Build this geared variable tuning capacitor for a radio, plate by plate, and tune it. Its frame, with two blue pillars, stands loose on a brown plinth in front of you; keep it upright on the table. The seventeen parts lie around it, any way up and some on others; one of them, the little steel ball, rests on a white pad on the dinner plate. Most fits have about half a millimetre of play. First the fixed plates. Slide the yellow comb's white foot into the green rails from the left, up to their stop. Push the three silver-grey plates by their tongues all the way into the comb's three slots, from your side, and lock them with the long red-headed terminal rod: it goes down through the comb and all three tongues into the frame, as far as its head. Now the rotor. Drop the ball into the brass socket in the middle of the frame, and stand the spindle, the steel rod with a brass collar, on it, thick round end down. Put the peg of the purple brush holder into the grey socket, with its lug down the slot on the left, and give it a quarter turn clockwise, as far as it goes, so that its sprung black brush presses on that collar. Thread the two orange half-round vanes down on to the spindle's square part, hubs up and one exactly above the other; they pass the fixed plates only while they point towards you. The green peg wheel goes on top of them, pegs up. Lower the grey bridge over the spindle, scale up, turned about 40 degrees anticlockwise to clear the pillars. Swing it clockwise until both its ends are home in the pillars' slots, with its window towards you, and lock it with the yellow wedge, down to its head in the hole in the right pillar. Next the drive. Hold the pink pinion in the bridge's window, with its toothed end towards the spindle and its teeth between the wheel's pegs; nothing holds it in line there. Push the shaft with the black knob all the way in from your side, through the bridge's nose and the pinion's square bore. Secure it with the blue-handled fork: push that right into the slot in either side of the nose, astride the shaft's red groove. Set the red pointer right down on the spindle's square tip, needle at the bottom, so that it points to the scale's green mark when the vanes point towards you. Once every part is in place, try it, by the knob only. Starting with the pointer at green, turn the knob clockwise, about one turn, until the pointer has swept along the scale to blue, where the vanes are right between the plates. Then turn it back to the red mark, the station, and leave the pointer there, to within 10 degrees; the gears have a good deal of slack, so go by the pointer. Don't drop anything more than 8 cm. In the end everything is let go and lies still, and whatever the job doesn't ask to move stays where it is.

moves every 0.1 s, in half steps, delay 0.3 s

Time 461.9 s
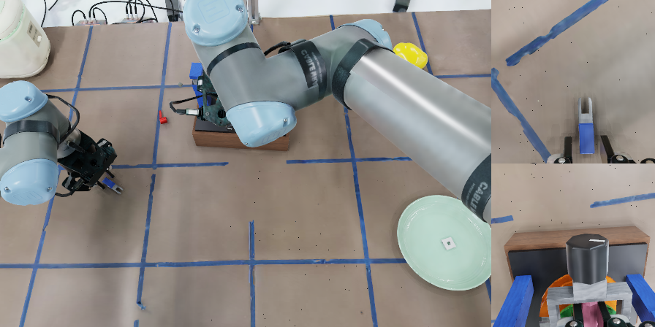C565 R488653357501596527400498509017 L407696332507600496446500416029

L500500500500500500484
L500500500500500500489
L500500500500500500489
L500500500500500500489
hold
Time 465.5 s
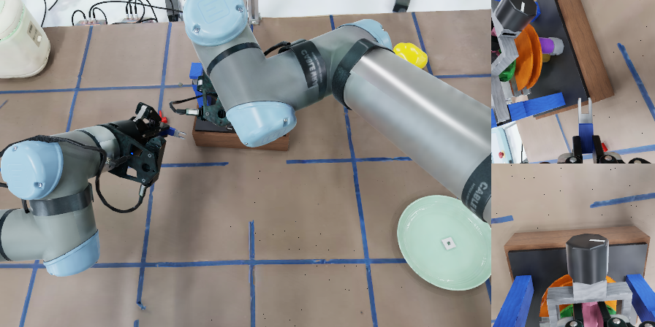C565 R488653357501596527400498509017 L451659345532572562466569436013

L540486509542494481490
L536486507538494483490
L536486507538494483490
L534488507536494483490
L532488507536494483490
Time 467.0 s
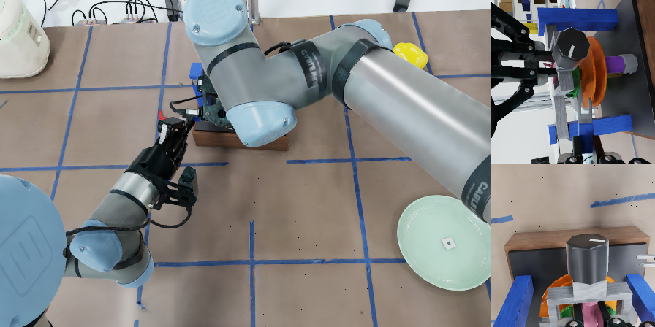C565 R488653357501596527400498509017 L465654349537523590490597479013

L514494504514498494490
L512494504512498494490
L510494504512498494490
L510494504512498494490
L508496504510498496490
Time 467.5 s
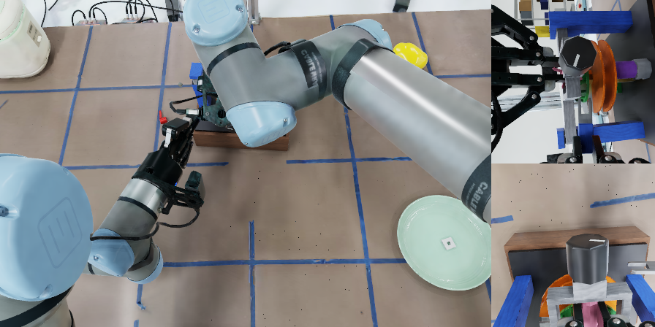C565 R488653357501596527400498509017 L467653350537514592494599487013

L508496504510498496490
L506496502508498498490
L506496502508498498490
L508496502508500496490
L508496502508500496490
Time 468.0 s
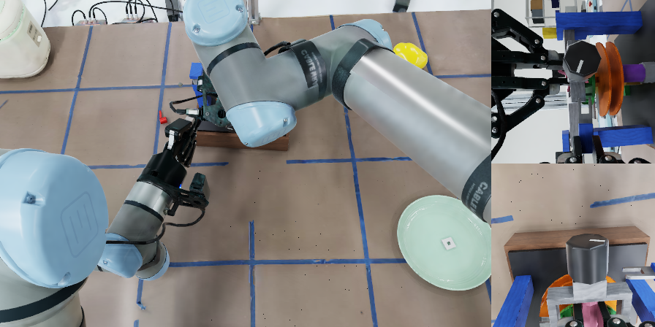C565 R488653357501596527400498509017 L468653350536508593497600493013

L508496504508500496490
L508496504508498496490
L508496504508498496490
L508496502508498496490
L506496502506498498490
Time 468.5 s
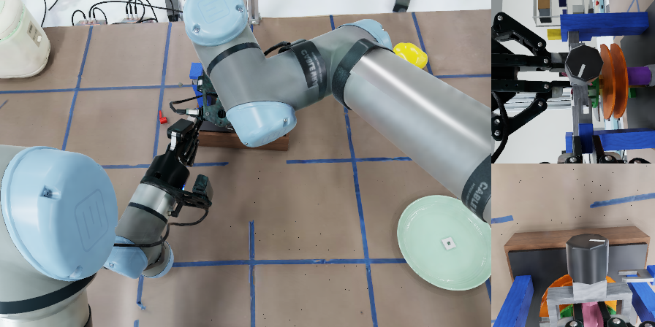C565 R488653357501596527400498509017 L469652351536504593498600497013

L504498502
hold
hold
hold
hold
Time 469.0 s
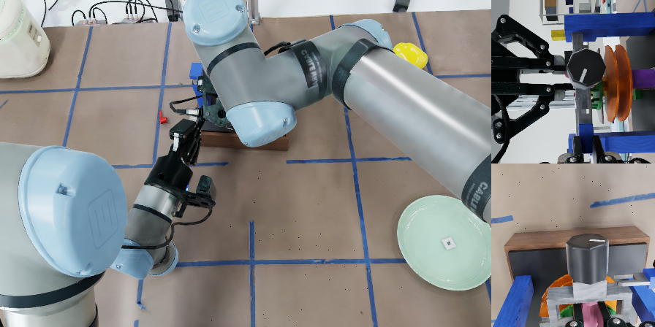C565 R488653357501596527400498509017 L470652351535500594500600500013

hold
L504500498
L508500496500496498490
L514500496
L520500496
L518500496
L518500498
L518500498
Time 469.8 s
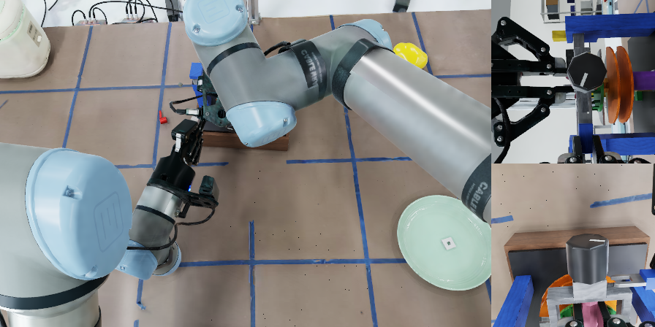C565 R488653357501596527400498509017 L471652351534499594500600501013

L518502498
L514502500
L512502500
L512500500
L512500500
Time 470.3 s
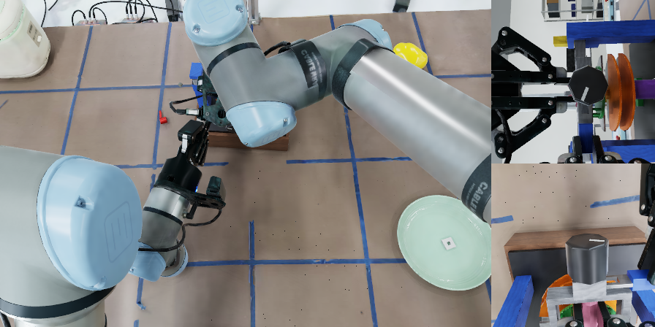C565 R488653357501596527400498509017 L474652350533499594501600501013

L512500498
L510500498
L510500498
L510500500
L510500500
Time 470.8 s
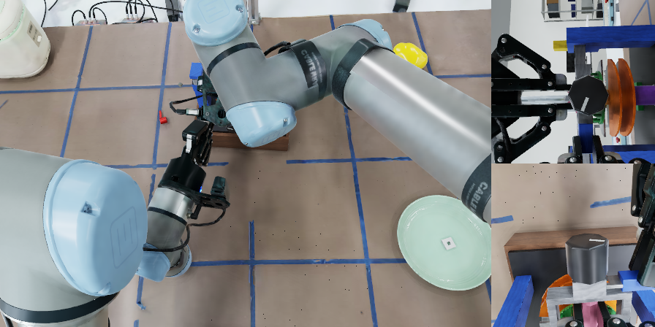C565 R488653357501596527400498509017 L476652350533499594501600501013

L508500500
L508500500
L508502500
L508502500
L508502500
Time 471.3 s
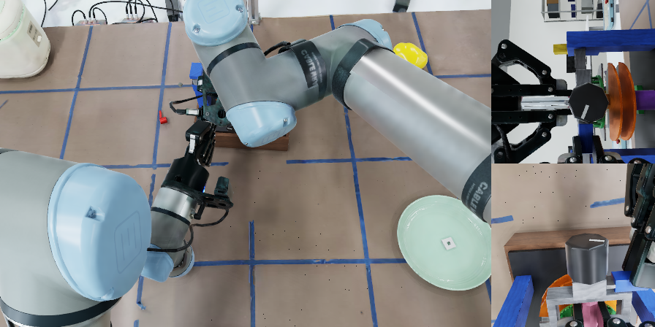C565 R488653357501596527400498509017 L477652350533499594501600501013

L508500498
L508500498
L508500498
L508500500
L506500500
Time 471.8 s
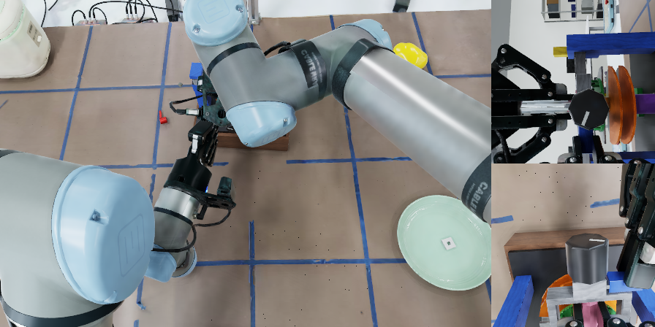C565 R488653357501596527400498509017 L479652350533499594501600501013

L504500500
hold
hold
hold
R498500500500500502514 L502500500500502500514
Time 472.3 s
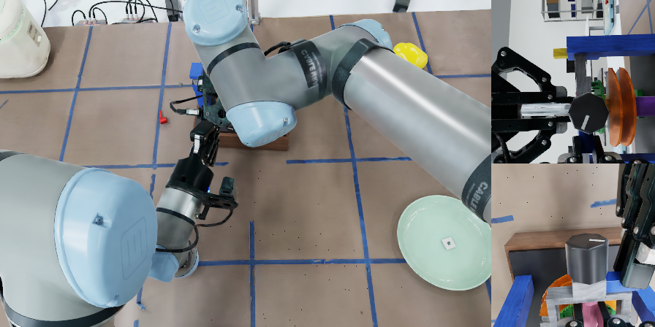C565 R488653357501596527400498509017 L479652350532499595501600501013

R498500500500500502508 L502500500500502500513
R498500500500500502508 L502500500500502500513
R498500500500500500508 L502500498500502500513
R500492498500500500506 L502500500500500500509
R500484498
R502472498
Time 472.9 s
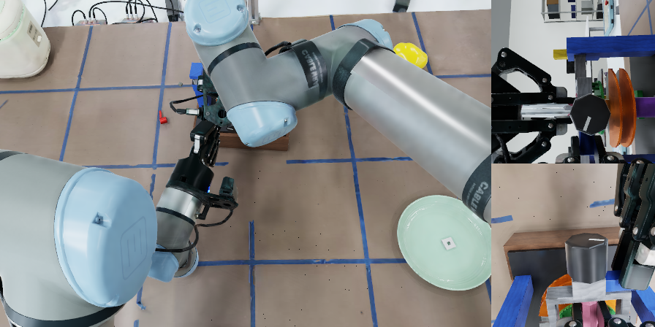C565 R488653358500596527400498509023 L480652350533499594501600501021

R502462500
R502456500
R502452500
R510454496
R518456492
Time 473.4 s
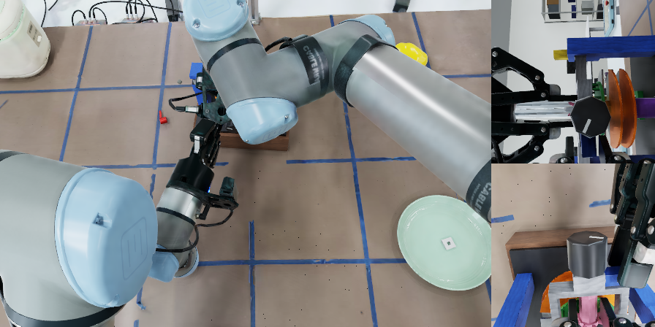C565 R488651357500596527400498509024 L480652350533499594501600501026

R526460489
R530460487
R532464487
R534464485
R528470487
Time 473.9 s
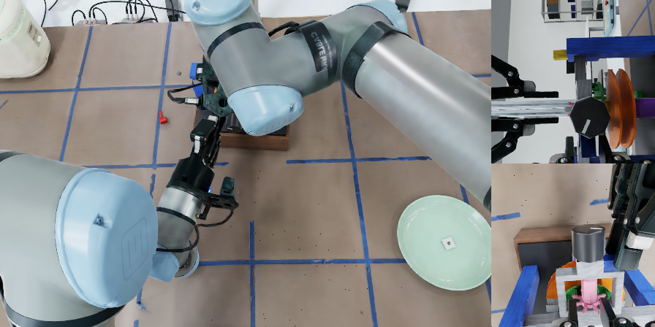C565 R490644357500596528400498509024 L480652350533499594501600501026

R530472487 L498500498
R532474485 L498500496
R536476485 L498500494
R538476483 L496500492
R540474483 L496500492
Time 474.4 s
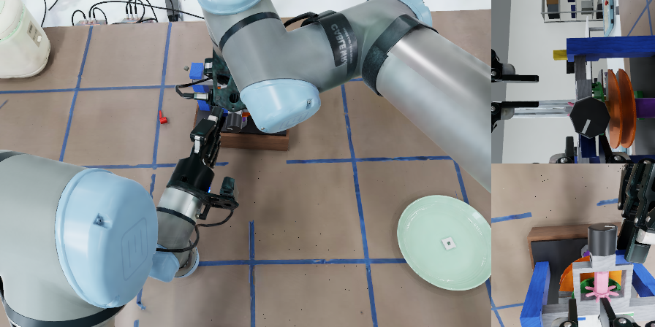C565 R494639355500596528400498509024 L480652350533499594501600501026

R540474483 L496500492
R540474483 L496500492
R540474483 L498500492
R540474483 L496498490
R540474483 L494498486
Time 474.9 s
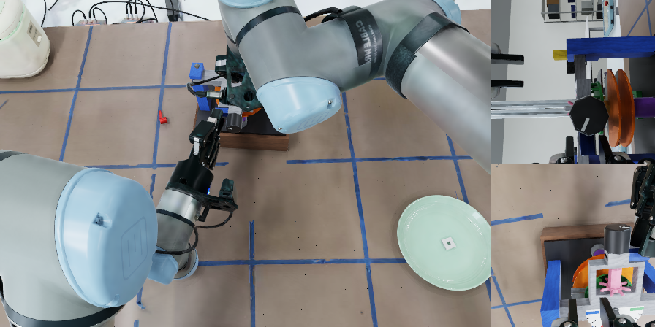C565 R500635352500596528400498509024 L479652349533499594501600501026

R540474483 L494498482
R540474481 L492498480
R540474481 L492496480
R540474481 L492496480
R540474483 L492496480
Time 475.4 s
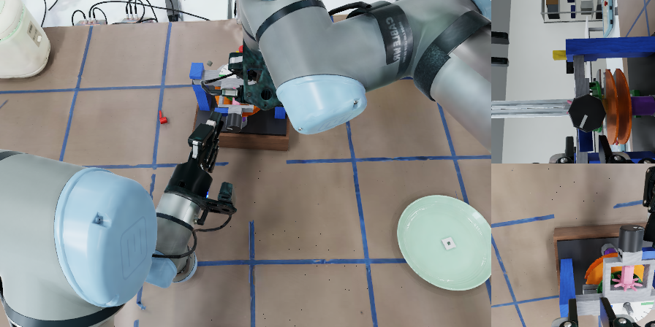C565 R505631350500596528400497509024 L479652347533499594501600500026

R540474483 L492496480
R540474483 L488492486498502502500
R540476483 L484490492496502504500
R540476483 L482486498494504506500
R540476481 L480484502494504506500
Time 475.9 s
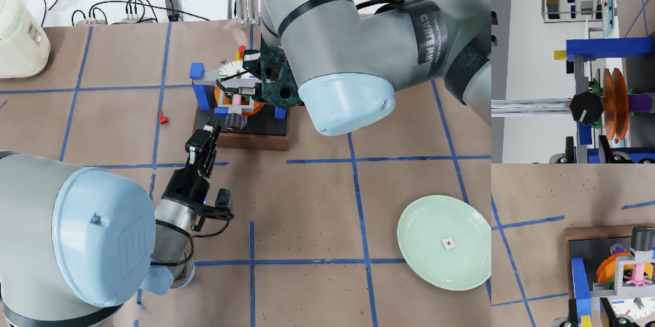C565 R511627347500596528400497509024 L478652344533499594501600500026

R540474481 L478484504494504506500
R540474481 L478482504494504506500
R540474483 L478482506494504506500
R540474483 L478482506494504506500
R567456471 L457464533486510516500
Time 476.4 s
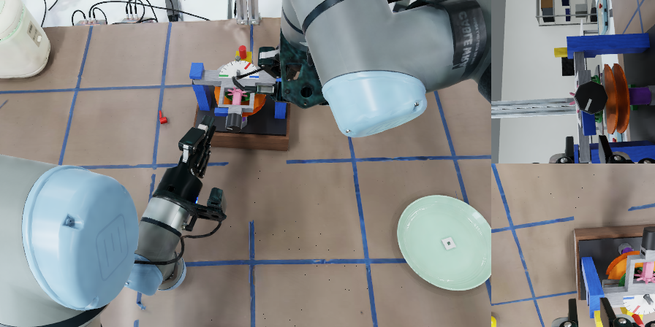C565 R517623345500596528400497509024 L475650344535503594498600498026

R597436458 L435444559479516524500
R621420447 L414424582471522535500
R639408439 L400412596467526539500
R613424450 L412422582471524533500
R585444460 L429434565477520526500
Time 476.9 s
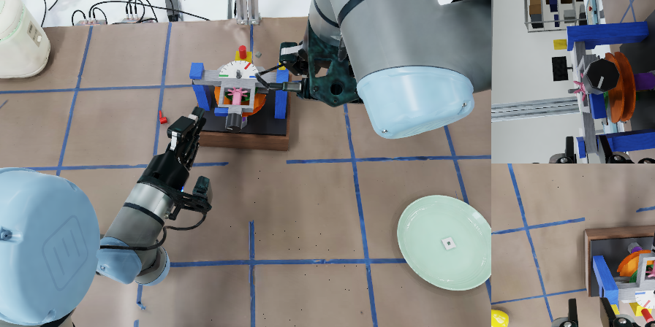C565 R526617341500596528400497509024 L470646348538511592491599492026

R555464473 L445448547482514518500
R538476481 L459458537486510514500
R528484487 L465464533488508512500
R522486490 L469468531490508512500
R520488492 L469470529490508512500
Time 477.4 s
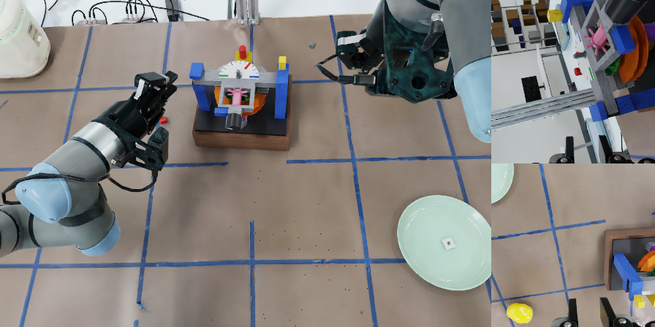C565 R541607335500596528400497509024 L458636360545530584473594480026

R518490492 L471472527492508512500
R514492494 L471472527492508512500
R510494496 L473472527492508510500
R506496496 L473470529490508510500
R504498498 L471470529490508510500
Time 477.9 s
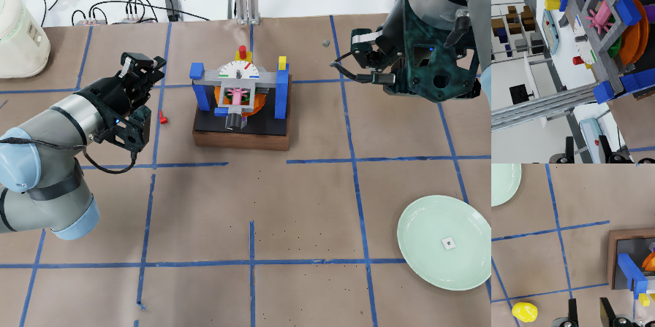C565 R545604333500596528400498509024 L453632365546538580467591476026

L471470529490508512500
L471470529490508512500
L471470529490508512500
L473472529490506512500
L473472529492506510500
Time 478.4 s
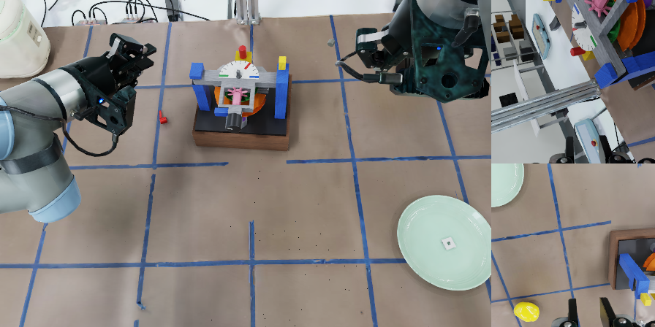C565 R546604333500596527400498509024 L449628369547545576460588473026

L473472527492506510500
L473472527492506510500
L473474525492506510500
L475474525492506510500
L476476522492506510500
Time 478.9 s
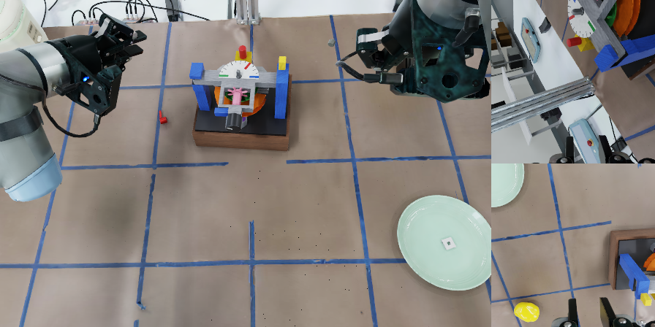C565 R546604333500596527400498509024 L445625373547551572454584470026

L478478520494506508500
L480480518494506508500
L482482516494504506500
L484482514496504506500
L486484512496504506500
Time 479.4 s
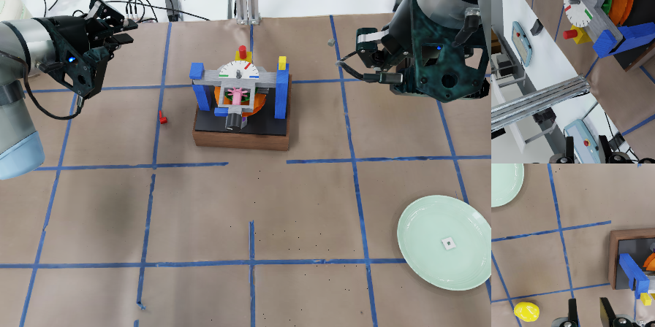C565 R546604333500596528400497509024 L441621377546557568449580468026

L488486510496502504500
L488488510496502504500
L490488508
L490488508498502504500
L490490508
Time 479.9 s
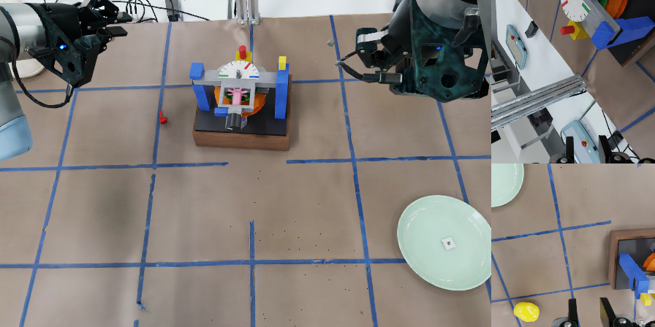C565 R546604333500596528400497509024 L439619379546560566446578467026

L490490508498502504500
L492492506
L492494506
L494494506498502502500
L494496506
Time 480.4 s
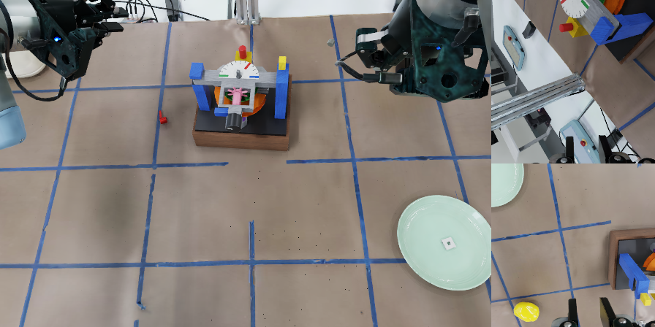C565 R546604333500596528400497509024 L438618380546561565445576467026

L494496506
L494496506498502502500
L494494504
L494494504
L494494504498502502500
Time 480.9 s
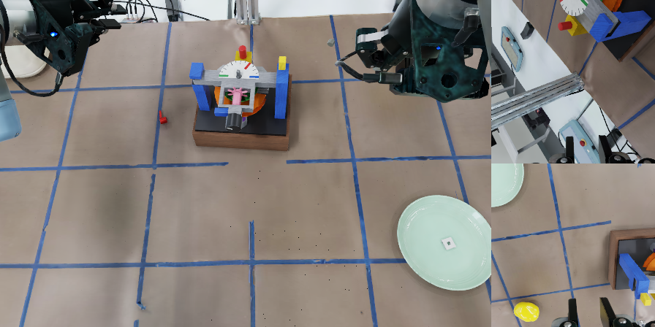C565 R546604333500596528400498509024 L437617381546562564444575467026

L494494506
L494496506498502504500
L496496504
L496498502
hold
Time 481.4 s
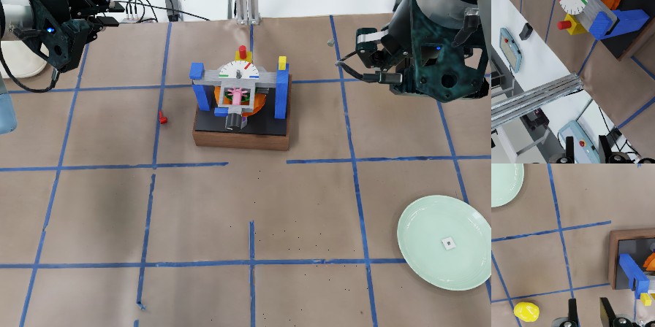C565 R546604333500596527400498509024 L436616382546563563443575466026

hold
hold
hold
L500514506496500504500
L498560518486504514500
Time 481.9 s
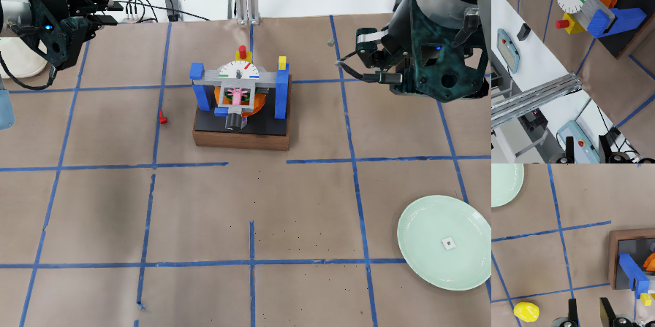C565 R546604333500596527400498509024 L436616382545564562441574466026

L497626530473510531500
L497700536455518549500
L497762528441530565500
L498720518449528555500
L500742500443538561500
L500746480437548565500
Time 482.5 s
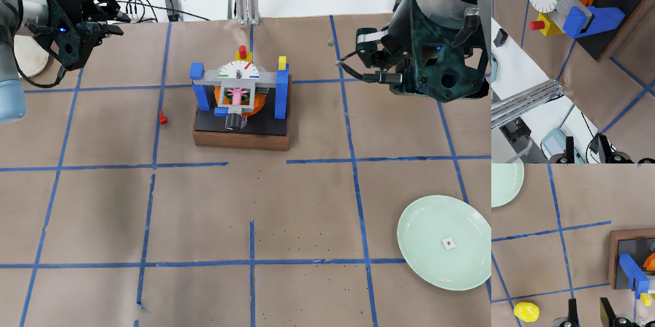C565 R546604333500596527400498509024 L435629386539575554432563462026

L497748464433556569500
L495726454435558565500
L495676456447550551500
L495616468465534535500
L498568480478520520500
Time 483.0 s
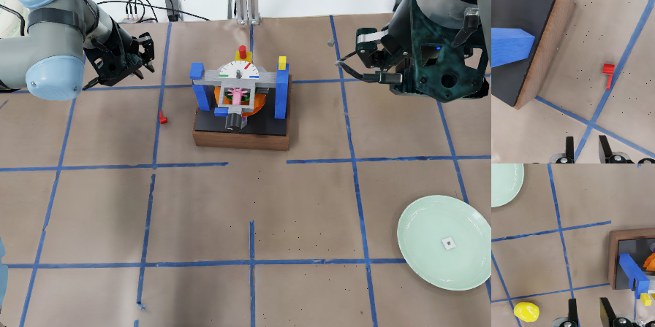C565 R546604333500596527400498509024 L435666386517596520409523465026

L498536490490510510500
L500518494494506504500
L500510498
L500506498
hold
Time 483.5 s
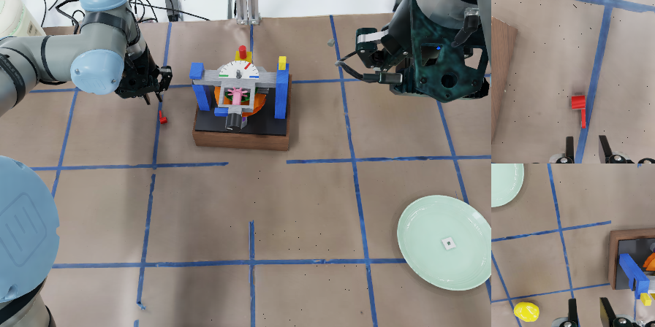C565 R546604333500596527400498509024 L434684381501600500402501479026

hold
hold
hold
hold
L500508500502498500492
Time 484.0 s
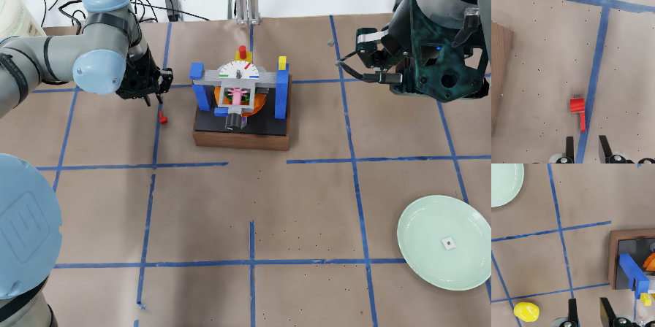C565 R546604333500596527400498509024 L434685381500600499402500480026

L500518500502498500492
L500526500502498500492
L500530498
L500532498500498498500
L500530498
L500528498
L498526500
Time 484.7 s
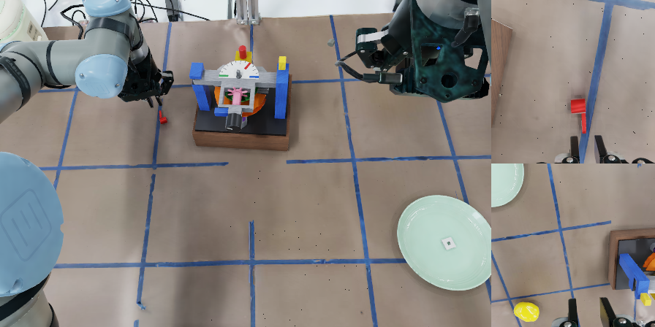C565 R546604333500596527400498509024 L434687381501600500402501480018

L498522500
L498520500
L500518498
L500518498
L500516498
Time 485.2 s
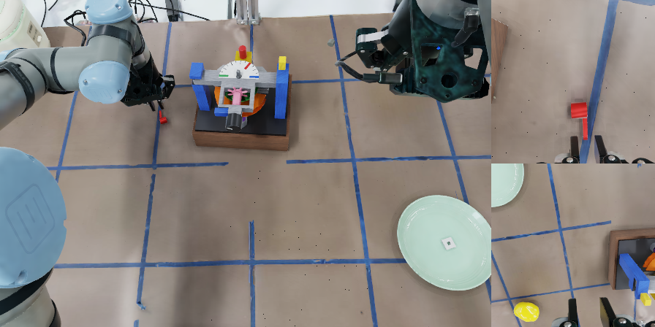C565 R546604333500596527400498509024 L434691381501600500402501479018

L500516498
L500514498
L500512498
L500512498
L500510498
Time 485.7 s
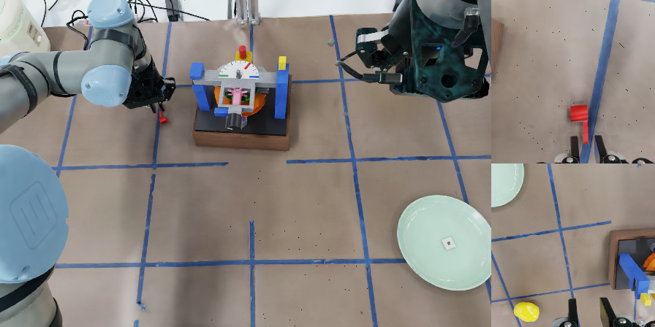C565 R546604333500596527400498509024 L434693381501600500402501479018

L500510498
L500510500
L500510500
L500510500
L500510498
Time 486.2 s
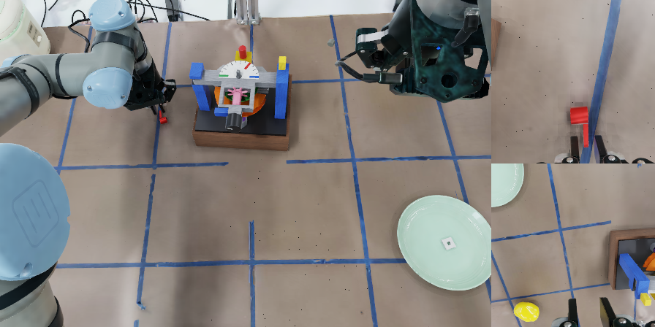C565 R546604333500596527400498509024 L434695381501600500402501479018

L500508498
L500510498
L500510498
L500508498
L500506498
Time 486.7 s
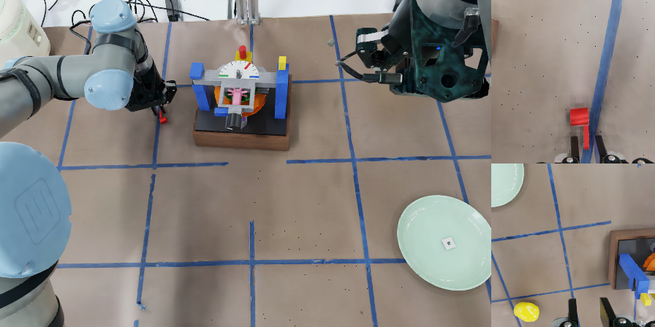C565 R546604333500596527400498509024 L434696381501600500402501479018

L500504498
hold
hold
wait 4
L500500502500498500482
L500500502500498500482
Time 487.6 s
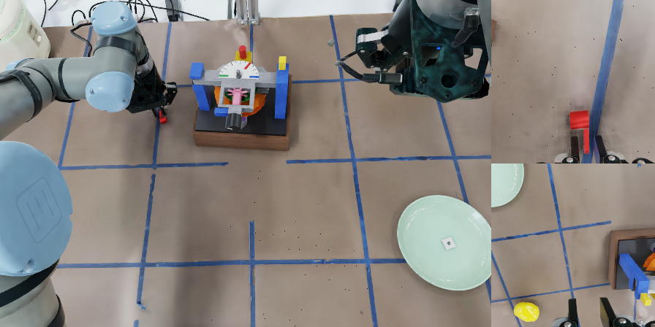C565 R546604333500596527400498509024 L434697381501600500402501479018

L500500502500500500482
hold
L500498502500500500492
hold
hold
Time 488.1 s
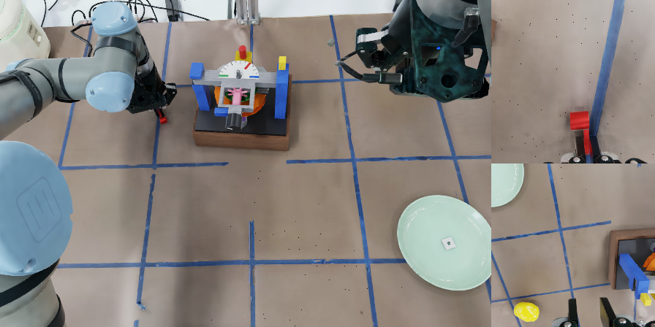C565 R546604333500596527400498509024 L434697381501600500402501479006

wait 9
L500490498
L500480498
L504452494502498500496
L508424490504498498496
L527406467512490492496
L547396443520484486496
L566394419528476477496
L580394400535470473496
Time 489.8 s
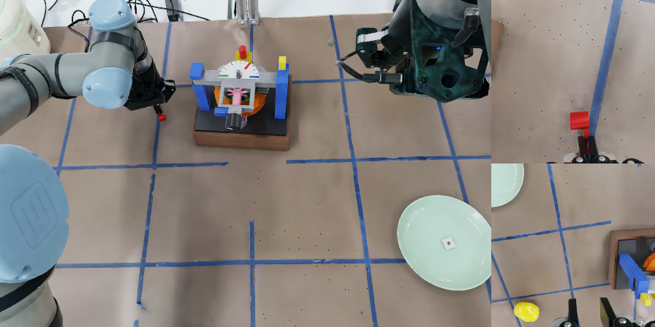C565 R546604333500596528400498509024 L435693380502600500402502478004

L590396388539468471496
L594396382541466469496
L572420406531474475496
L574420406531474475496
L576418402531472473496
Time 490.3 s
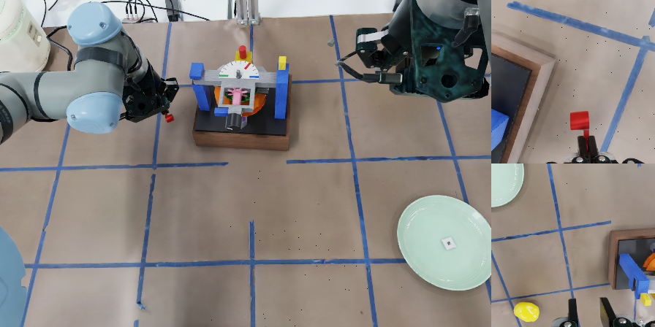C565 R546604333500596528400498509024 L444677368511598516407516467004

L584412394535470471496
L590404386539466469496
L594400380541466469496
L572422406531474475496
L572422404531474475496
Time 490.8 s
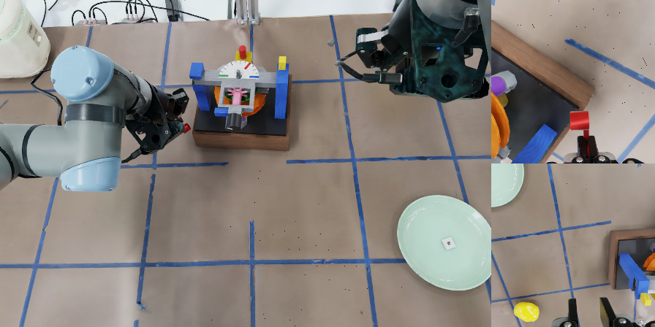C565 R546604333500596528400498509024 L456665354521591535416535458004

L574420402533472475496
L580410394535470473496
L588402386539466469496
L592398380541466467496
L570422407531474475496
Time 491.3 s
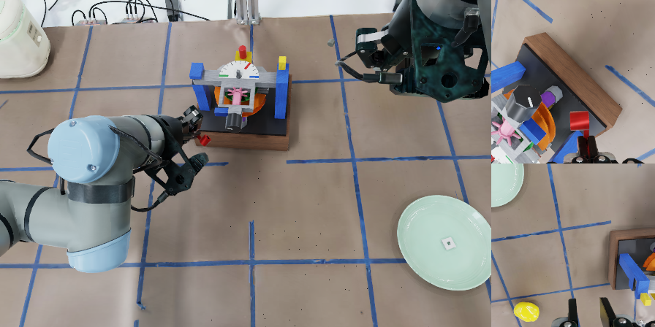C565 R546604333500596528400498509024 L469652338525580555429554454004

L552440427526480479496
L537456447518484486496
L527468459514488488496
L523474468512490490496
L519478472512492492496
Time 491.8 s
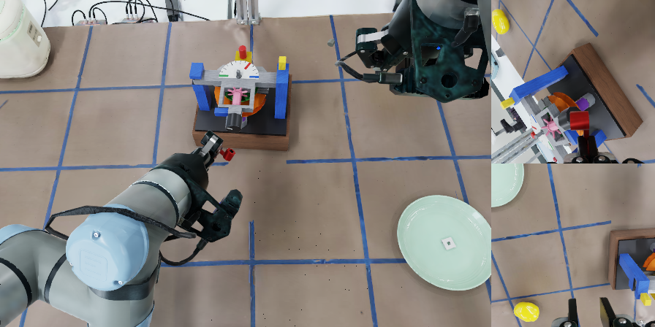C565 R546604333500596528400498509024 L480639323525565572445571456004

L517480476510492494496
L516482478510492494496
L514486480508494494496
L512486482506494494496
L512488484506496496496
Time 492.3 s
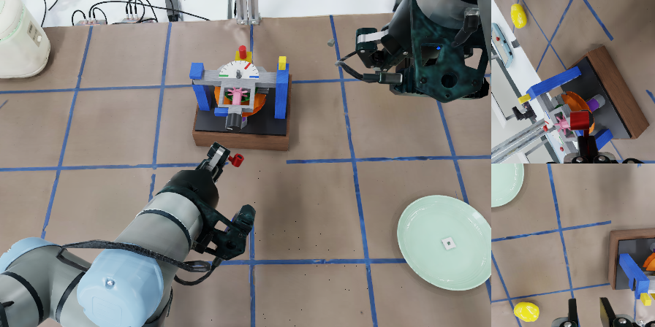C565 R546604333500596528400498509024 L484635318525559577451576458004

L510490486504496496496
L510496488506494496496
L508500490508492494496
L506504492510492494496
L506506492510492492496
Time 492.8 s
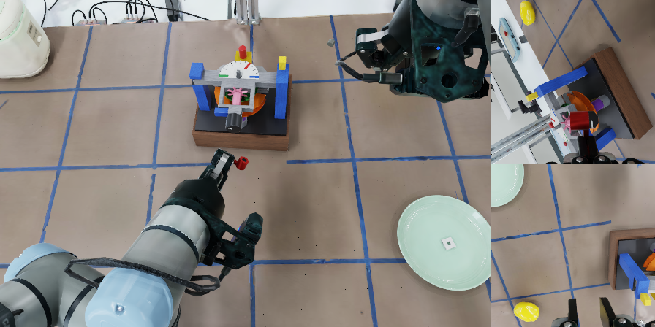C565 R546604333500596528400498509024 L486633316524555580454579459004

L504506494510492492496
L504506494510492494496
L504506494508492494496
L504506494508494494496
L504506494508494494496
